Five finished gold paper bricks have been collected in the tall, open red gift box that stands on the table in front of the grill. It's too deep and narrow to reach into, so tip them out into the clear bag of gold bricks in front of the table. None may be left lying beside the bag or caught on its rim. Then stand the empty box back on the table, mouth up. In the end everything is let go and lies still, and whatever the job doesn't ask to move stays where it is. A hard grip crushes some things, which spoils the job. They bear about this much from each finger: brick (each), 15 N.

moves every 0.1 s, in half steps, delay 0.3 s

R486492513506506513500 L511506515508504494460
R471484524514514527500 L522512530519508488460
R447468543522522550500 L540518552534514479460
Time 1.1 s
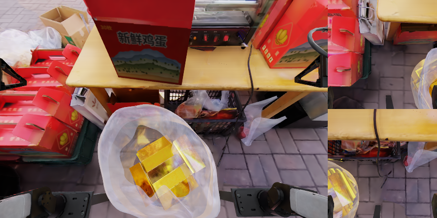C560 R597565308497587548600502502098 L400567307499589546600500502098

R426456556527526567500 L555508567549520472460
R410448563528526579500 L567496580561526469460
R402442565525524587500 L571486587566528467469
R402438560520520592500 L575482587566532467484
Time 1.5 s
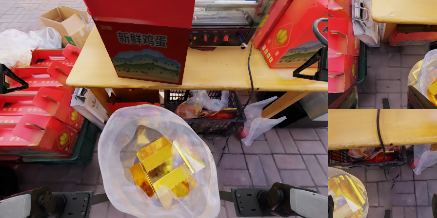C560 R594564312492584553599513494098 L403574311505587549600495499040

R401432558516514593500 L576476585566536467500
R403432553511508591500 L577470578567538469500
R402432551508502588500 L578464569565540469500
R405434548500496585500 L578460560564540472500
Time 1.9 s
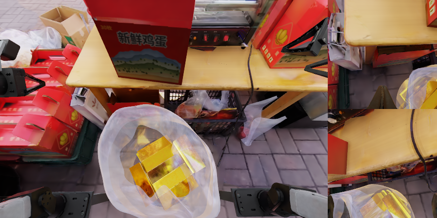C560 R582558320471571564585550484098 L411581320523573565597482486000

R409438546496492582500 L576456554563542475500
R412440543490488578500 L573462549560544476500
R413438536489484575500 L571470543556544478500
R413438531485478572500 L570476535552546480500
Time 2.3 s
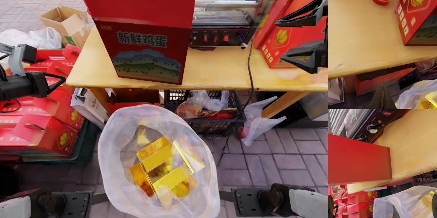C560 R570551328449553568558579482098 L420585328542553574591474467000

R416438528484476568500 L570474526553546481500
R416436523480472565500 L570474520552548484500
R417432521479468562500 L569476514550548485500
R418428516477462558500 L571480508551550487500
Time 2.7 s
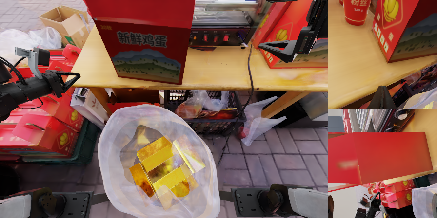C560 R559545334431537562529593477098 L429588335559533573580474447000

R419420514476460554500 L571484502550552489500
R416414508472454551500 L572488495551556493500
R414414503467450549500 L571492489552558495500
R437432495478460536500 L554482488544544496500
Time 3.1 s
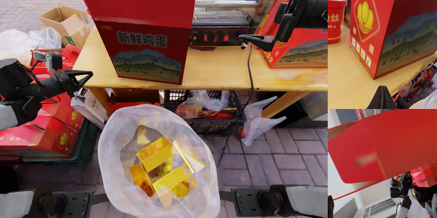C560 R548541340416523549504593464098 L438591339575515564566479428000

R461454486487472521500 L533466490534530498500
R482464479497482512500 L516450491528518499500
R488466483503488507500 L509456496522512499500
R490472487506490504500 L508468499513508501500
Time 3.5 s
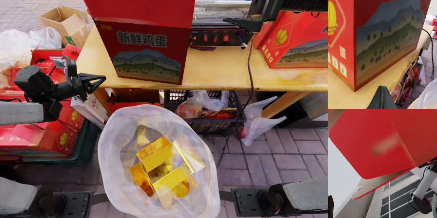C560 R537534344405510531492586449098 L446596339588504548548488413000

R491476489505492502500 L506476499511506500500
R492482491505494502500 L504482500506504499500
R493494494 L504488498
R496504500 L504494500
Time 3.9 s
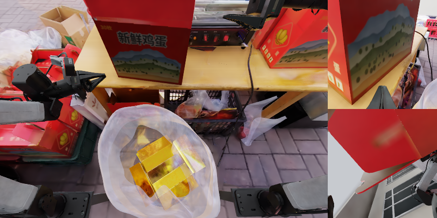C560 R536531342404507527491585448098 L447592338590500544544496410000

R499506503
R500506504
R500506504
R501506502
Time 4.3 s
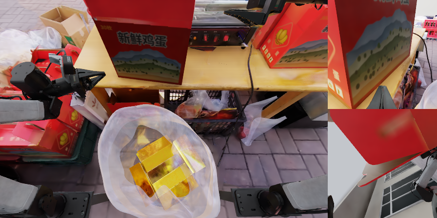C560 R536529341403506525492586449098 L448590338591499542542498409000

hold
hold
hold
R481504502 L500500504
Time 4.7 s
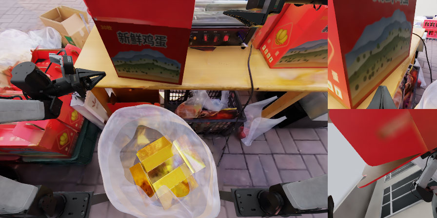C560 R535529341403506525492586449098 L448590338591499542542498409000

R460504504502502499500 L503500507
R435506506504504498500 L508500514
R420508513504508498500 L513504516
R441508519504510498500 L511510515
R442508527502512499500 L511518519494500501500
R440502533502514499500 L509524526491498500500
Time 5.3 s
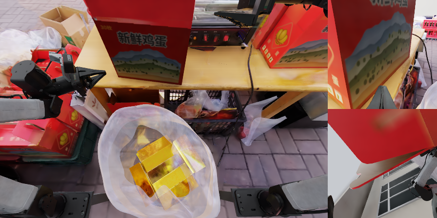C560 R528529339403505522494587450098 L449588339591498541541500409000

R449496529503512501500 L509526526491498500500
R448488501512510502500 L513528529489496500500
R453484477516508502500 L517528534489496500500
R465482476516506502500 L512526532489496500500
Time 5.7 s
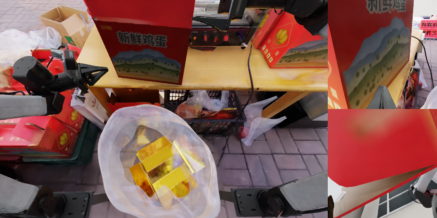C560 R516532341403507522495586449098 L451587340592497539539502408000

R476500456518504501500 L512530532489494500500
R492506442525504502500 L510532533489494500500
R501500447527506501500 L508532529489494500500
R501500452528504505460 L512532532489494500500
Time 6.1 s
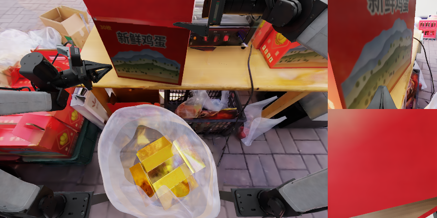C560 R506535339403507521496587450098 L454586343593497537537503407000

R502512460529502507460 L513532534489494500500
R506518469522504506471 L509530531489494500500
R505498482519504505460 L504530524489494500500
R508470492520506506460 L499530518487494501500
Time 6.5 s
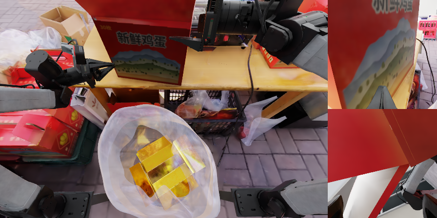C560 R504542331402507521497589454069 L457587346593497537537502407000

R510462493519506505464 L496532517489494500500
R511466491515506504482 L496532515489494500500
R509480492507504501494 L497532514489494500500
R507496497 L497526512492494501500
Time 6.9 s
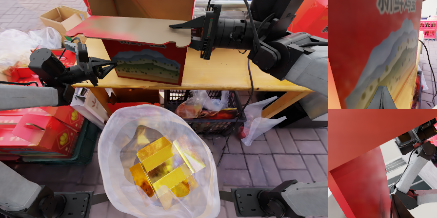C560 R504546329402505521496591459012 L458586348593497537537502407000

R507496497 L499514507494496501500
R507496497 L499506503
R509480496 L500488496
R508464492 L502470490
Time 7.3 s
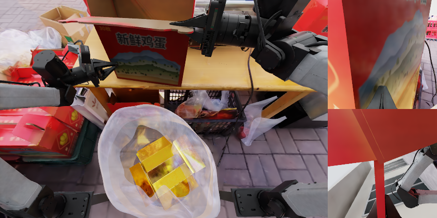C560 R504543328402503521495593463003 L458590349592499539539498408000

R508458464504500500498 L505462472498500496500
R510452437507496501498 L508448453498500494500
R509452435510496502498 L508448448499500494500
R508458422516492502498 L507456445496500491500
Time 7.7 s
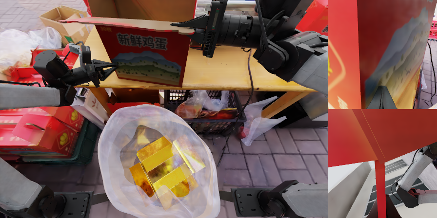C560 R505543327403504522495592461003 L458591350592500540540495408000

R504466420521490504498 L504470450493498488500
R499470413523486503498 L501474452493498488500
R498464429524486505498 L499466463500496491500
R496464436524486505498 L498456470504496489500
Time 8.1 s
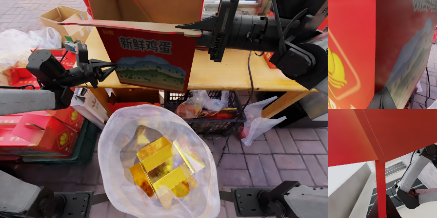C560 R507541319403507524496591460003 L459586344592499539539491408000

R497466438527484506498 L495454478504496489500
R496466436527484506498 L495454478504496489500
R494462437525482507498 L495452478507496491500
R494462441523482508498 L493454479509494492500
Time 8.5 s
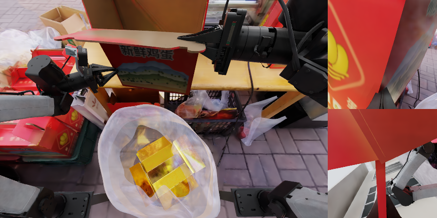C560 R508542312403508524498593462003 L460587340592499539538482409000

R493462444523482508498 L494456481509494492500
R493464444522480506498 L493458483509494492500
R494464446522480506498 L494456485509494492500
R493464444520480506498 L493456483510494493500
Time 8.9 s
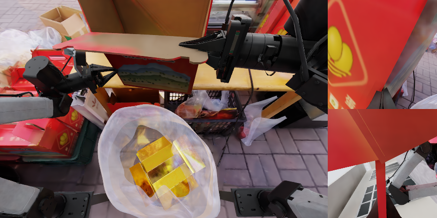C560 R508542308403507524499594466003 L461585338592498539537477410000

R494466446518480507498 L492456486512494493500
R492466451518480507498 L490458487513492494500
R492466457517482508498 L491462489514492496500
R492466462517482508498 L491464489514492496500
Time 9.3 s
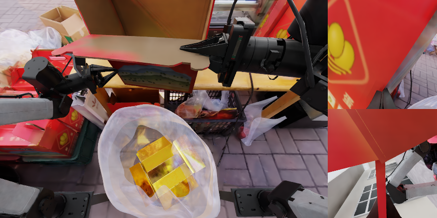C560 R509542305403507523500595469003 L461585337592497539537474411000

R492466462517482508498 L492464491514494496500
R490466463517482508498 L492466491514494496500
R491466465515482509498 L492466492514494496500
R493470468512484508498 L495474493512496497500
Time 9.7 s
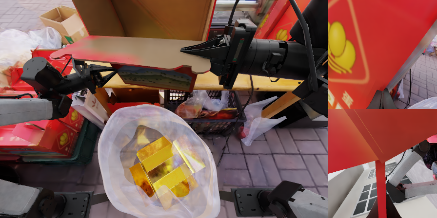C560 R509542304403507523500595470003 L461584337592496539537474411000

R493476475509484507498 L497486497508498499500
R495482478506486504498
R495486483506490504498 L500508500
R497486488505492502498 L500510500
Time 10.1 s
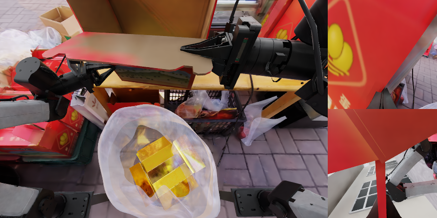C560 R508540302402505521499596474003 L460579336591492541539479410000

R497486493503496503498 L501512502494502501500
R498488496 L501512502494502501500
R500490500 L503512501494502501500
R501490502 L503512501494502502500
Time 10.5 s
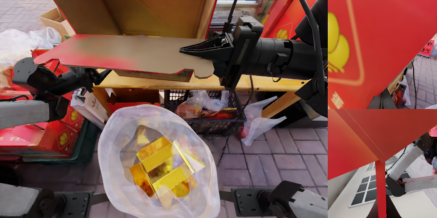C560 R508540300401504517500597475003 L460578335590491542539481410000

R501492502 L501512502
R502494504 L501510502
R502494504 L501510502
R502494504 L502508499
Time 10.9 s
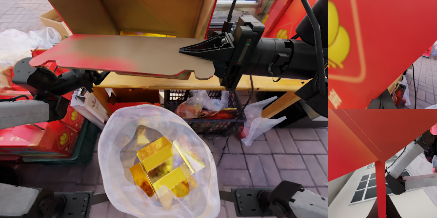C560 R507539299401503515499597475003 L460578335591491542539481410000

R502494504 L500504500
R502494504
R502496504
R501498506
